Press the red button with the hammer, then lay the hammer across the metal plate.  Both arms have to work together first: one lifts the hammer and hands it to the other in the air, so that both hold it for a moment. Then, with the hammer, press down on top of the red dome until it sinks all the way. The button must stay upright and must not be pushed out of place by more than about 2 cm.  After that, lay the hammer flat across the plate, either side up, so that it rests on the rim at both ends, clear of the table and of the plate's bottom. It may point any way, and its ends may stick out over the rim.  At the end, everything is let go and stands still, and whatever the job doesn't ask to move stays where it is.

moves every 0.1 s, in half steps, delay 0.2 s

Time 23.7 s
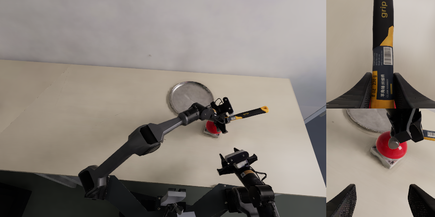C560 R572704315484559580593481532061 L584715360574565516521501402025

L494536501
L494536501
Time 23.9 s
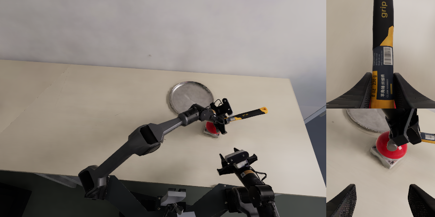C560 R572704315484559580593481532061 L584716360574565516521501402025

L492536501
L490542499496500504490
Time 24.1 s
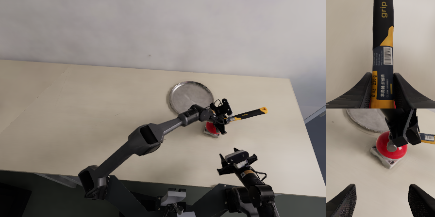C560 R572704315484559580593481532061 L584717360575564517521501402025

L490546497495500507490
L488546497495500507490
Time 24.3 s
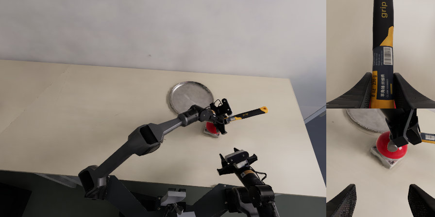C560 R572704315484559580593481532061 L584716360576563517521501402025

L488546497495500507490
L488546497495500509490
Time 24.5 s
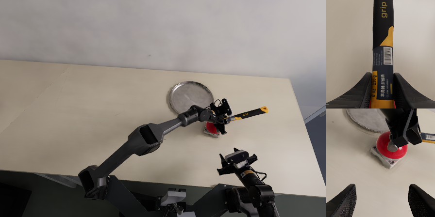C560 R572704315484559580593481532061 L584716360576563517521502402025

L488546497495500509490
L488546497495500509490
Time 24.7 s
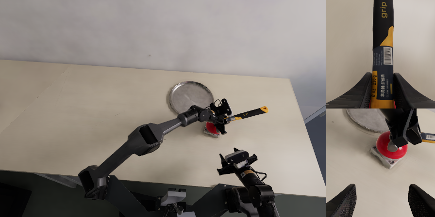C560 R572704315484559580593481532061 L584716360576562517521502402025

L488546497495500509490
L490544497495500509490
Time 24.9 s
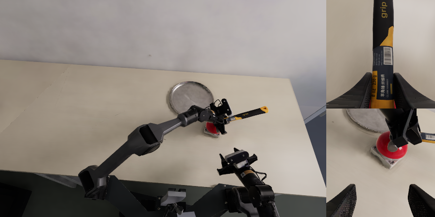C560 R572704315484559580593481532061 L584716360576562517521502402025

L490542497495502509490
L490538497495502509490
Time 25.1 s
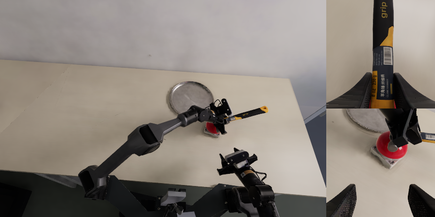C560 R572704315484559580593481532061 L584716360576562518521501402025

L490538497495502509490
L492534497495500507490
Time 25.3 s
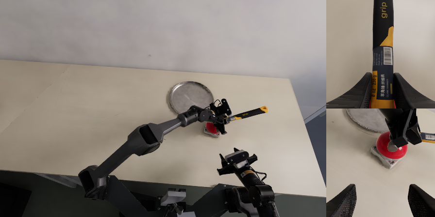C560 R572704315484559580593481532061 L584717360576562518521502402025

L492528497497500506490
L494520497
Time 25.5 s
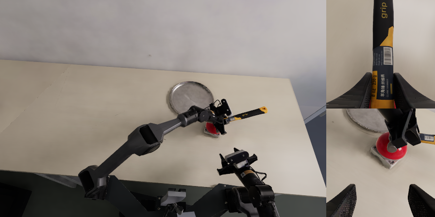C560 R572704315484559580593481532061 L584718361576563517521501402025

L498512496
L498510496
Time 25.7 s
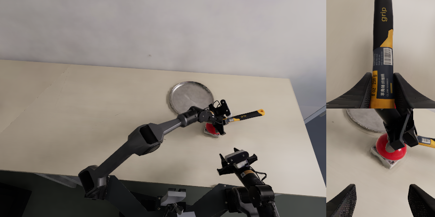C560 R572704315484559580593481532061 L583719361575563517521501402024

L498510496
L498510496
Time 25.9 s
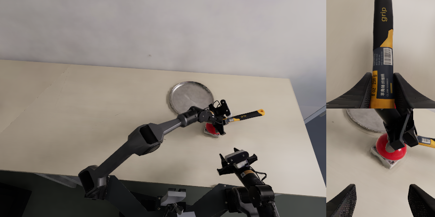C560 R572704315484559580593481532061 L583719361575564517522501402024

L498510496
L498510496
L498508496
L498508496
L498508496
L498508496
L498506496
L500506496
L500506498
L500506498
L500506498
L500506498
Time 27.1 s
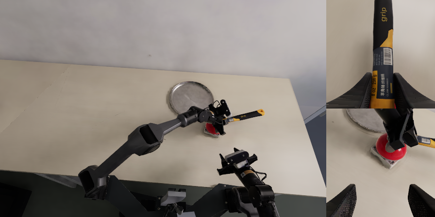C560 R572704315484559580593481532061 L583719361575564517522501402024

L500504498
L500504498
L500504498
hold
L500476500
L500448498500502498490
L502422500
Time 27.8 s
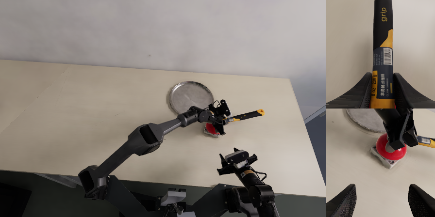C560 R572704315484559580593481532061 L583719361575564517522501402024

L504396504501500494490
L509400505503498490490
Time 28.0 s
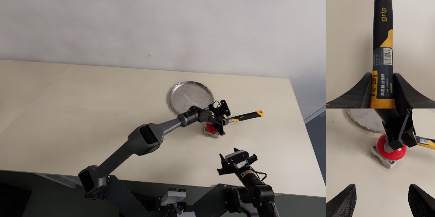C560 R572704315484558580593481532061 L582720359572567515520500402024

L513406511507496485490
L515412513508496481490
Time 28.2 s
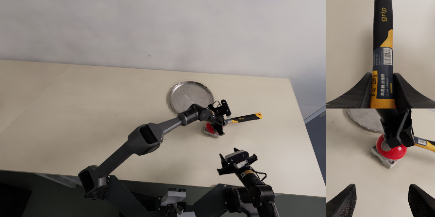C560 R572704315484558580593481532061 L581719359570570513519499402024

L519410512508496479490
L519410512510496479490
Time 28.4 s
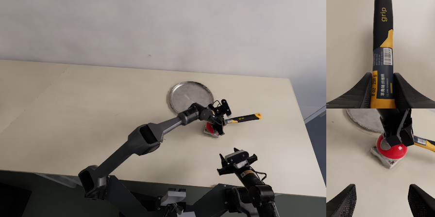C560 R572704315484558580593481532061 L580719359569571513519499402024

L519410512510496479490
L517416512508496481490
L517420512508496481490
L506428522509498485490
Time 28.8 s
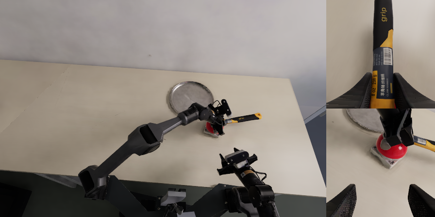C560 R572704315484558580593481532061 L580718359569571513519498402024

L493442531509500487490
L470466547507502493490
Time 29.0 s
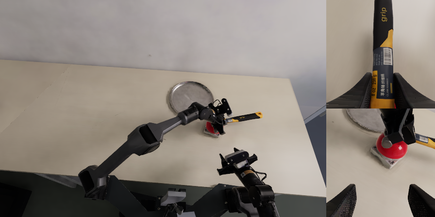C560 R572704315484558580593481532061 L581716359570570513520499402024

L450490561506504499490
L447504557
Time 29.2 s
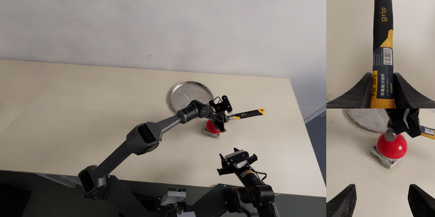C560 R572704315484558580593481532061 L580711361573567514520500402024

L441510554503504506490
L436508546501508506490
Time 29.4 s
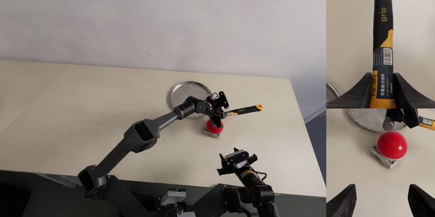C560 R572704315484558580593481532061 L577710366573566515519501402024

L440504540500510504490
L435502538500510502490
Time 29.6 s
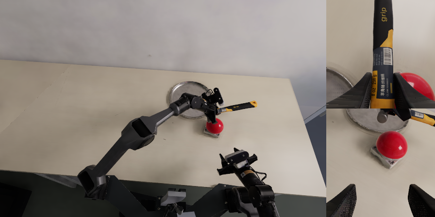C560 R572704315484558580593481532061 L571711371572567516519502402024

L432500541502510502490
L433502537500510502490
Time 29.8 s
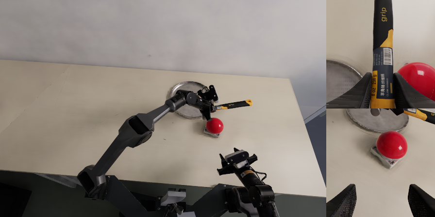C560 R572704315484558580593481532061 L565711376572568514516503401024

L431508533500510500490
L429514531498510500490
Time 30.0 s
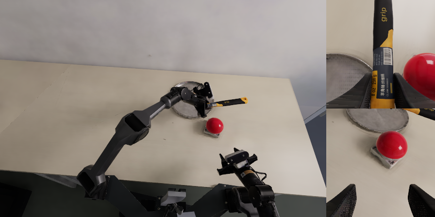C560 R572704315484558580593481532061 L559711381572568514515505401024

L434516524498510500490
L434524520494510499490
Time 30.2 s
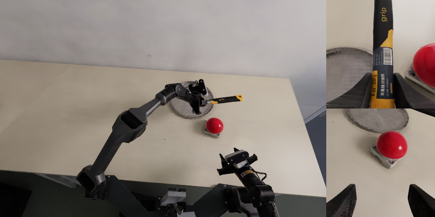C560 R572704315484558580593481532061 L555711384572568514514505401024

L431530519494510499490
L437532514492510497490
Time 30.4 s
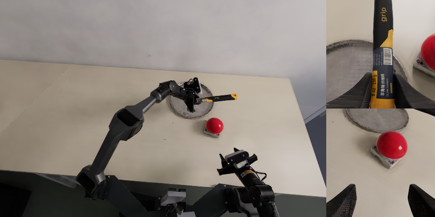C560 R572704315484558580593481532061 L549712387572568513512506401024

L444534507492510497490
L456534500492510497490
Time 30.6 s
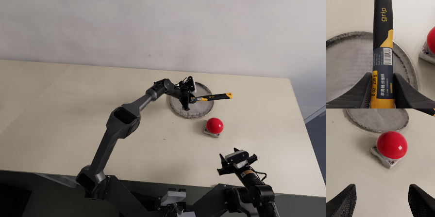C560 R572704315484558580593481532061 L541715391573567512511506401024

L465534493490510497490
L475532486490510497490
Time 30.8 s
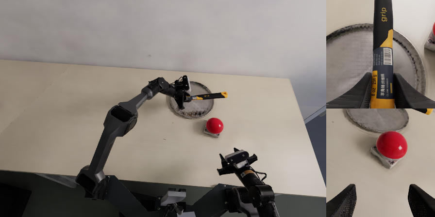C560 R572704315484558580593481532061 L538716393573567512511506401024

L478530484488508497490
L484530481488508497490
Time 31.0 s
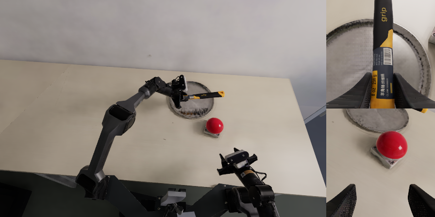C560 R572704315484558580593481532061 L535717395574566512511507401024

L488530479488508497490
L490528479488508497490
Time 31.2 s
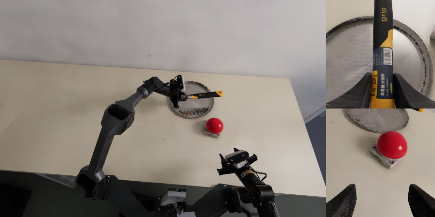C560 R572704315484558580593481532061 L532718395574566512511506401024

L490528479488508497490
L490528479486508497490
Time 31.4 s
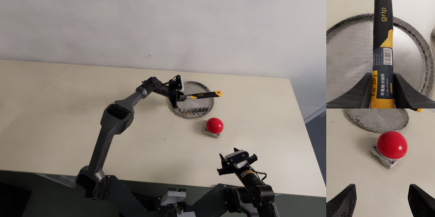C560 R572704315484558580593481532061 L531719396574566512510506401024

L490528479486508497490
L494526476486508499490
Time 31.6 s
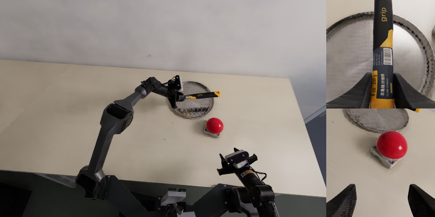C560 R572704315484558580593481532061 L530720396575566512510506401024

L500522476488508499490
L503518474488508497490
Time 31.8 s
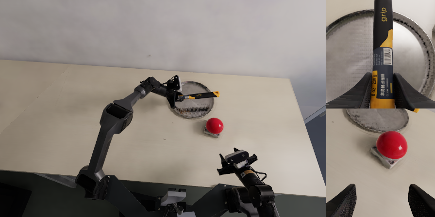C560 R572704315484558580593481532061 L529721397574566511510505401024

L503518474488508497490
L503518474488508497490
